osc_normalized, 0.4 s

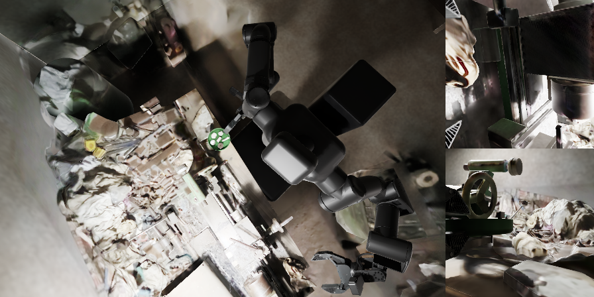R 104 -266 69, 99 14 -1, 0 -8 -100, 21. L 264 428 230, 74 -33 -58, -39 -92 2, 108. Camera 282 -90 1292, -9 -10 -99, -74 67 0

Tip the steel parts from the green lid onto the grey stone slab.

[0.007, -0.116, 0.028, -0.043, 0.009, 0.076, 1.00, 0.000, 0.000, 0.000, 0.000, 0.000, 0.000, -1.00]
